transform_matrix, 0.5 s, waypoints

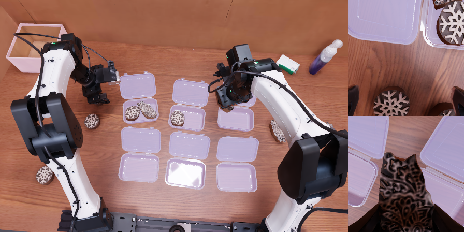R 417 -117 135, 20 10 -98, 39 -92 -1, 43. L 441 321 102, 13 -29 -95, -96 -29 -4, 86. Camera 44 42 803, 41 2 -91, 8 -100 1
right matrix: 0.902 0.386 0.196 0.417 0.373 -0.923 0.097 -0.117 0.218 -0.014 -0.976 0.135; gripper: 0.043
left matrix: 0.262 -0.957 0.126 0.441 -0.914 -0.288 -0.285 0.321 0.309 -0.040 -0.950 0.102; gripper: 0.086

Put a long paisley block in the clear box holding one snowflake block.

right matrix: 0.863 0.455 0.221 0.392 0.442 -0.891 0.109 -0.048 0.246 0.003 -0.969 0.133; gripper: 0.000
left matrix: 0.310 -0.932 0.185 0.452 -0.866 -0.358 -0.349 0.380 0.392 -0.052 -0.919 0.084
